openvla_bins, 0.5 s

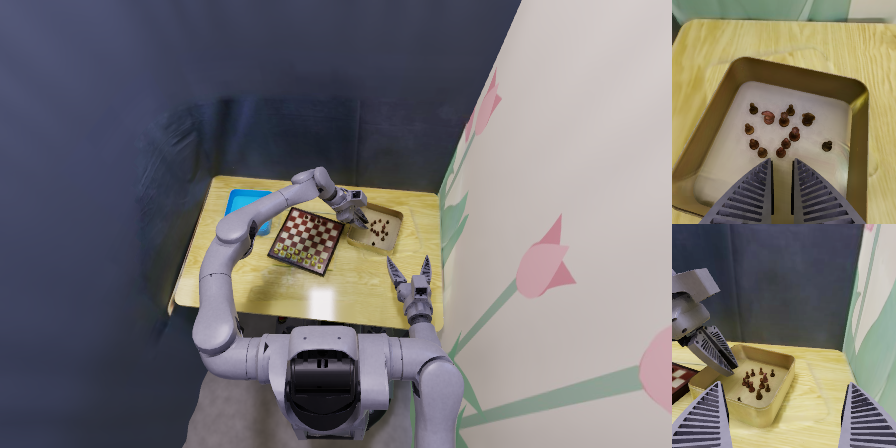R 241 119 1179, 0 -65 76, 100 -2 -2, 119. L 113 2 1377, 54 44 72, -9 88 -47, 19. Camera 1272, -1 -47 -88

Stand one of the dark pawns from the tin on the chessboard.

128 128 128 128 128 128 253 134 132 135 128 128 128 39
